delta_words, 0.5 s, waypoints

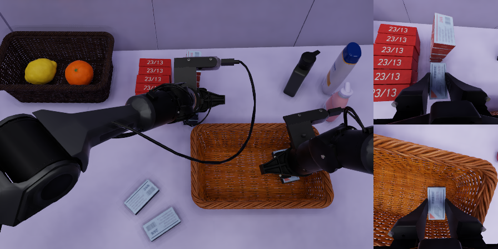R 226 640 240, -5 97 24, 97 0 23, 35. L 9 623 403, 8 83 55, 100 -8 -3, 34. Camera 685, 0 88 47, 100 0 0

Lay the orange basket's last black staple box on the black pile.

R right 0 tipnear 1 close 2 L right 0 tipaway 0 open 20
